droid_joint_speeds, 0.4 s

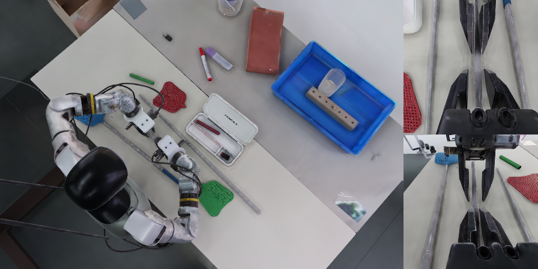R joints -24 -26 40 0 13 10 46, 224 57 24, 5 90 -44, 100 -6 -1, 7. L joints -36 63 -48 -9 -20 17 -57, 225 96 24, -4 -60 -80, -100 7 0, 21. Camera 65 -269 1431, 19 16 -97, 65 -76 1

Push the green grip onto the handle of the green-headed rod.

[0.00, 0.01, 0.00, -0.02, 0.00, 0.03, -0.01, 1.00, -0.14, 0.20, 0.12, -0.25, -0.19, 0.26, -0.11, 0.73]
